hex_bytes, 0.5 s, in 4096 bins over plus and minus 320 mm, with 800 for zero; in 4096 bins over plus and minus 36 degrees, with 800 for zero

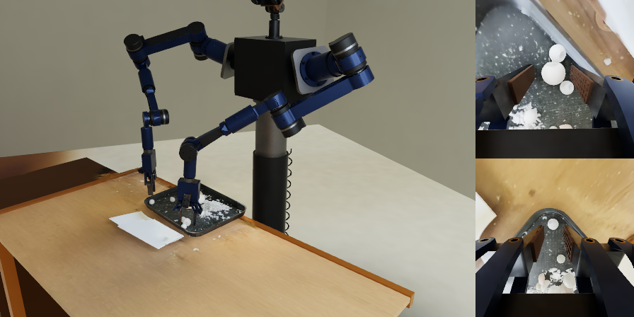R -383 770 1697, 0 100 0, 5 0 100, 28. L -203 816 1497, -9 100 2, -99 -9 14, 51. Base. Camera 846, 0 34 94, 100 0 0

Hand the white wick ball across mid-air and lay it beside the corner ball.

8027FF805800800800A4D801803809800800800681800800800
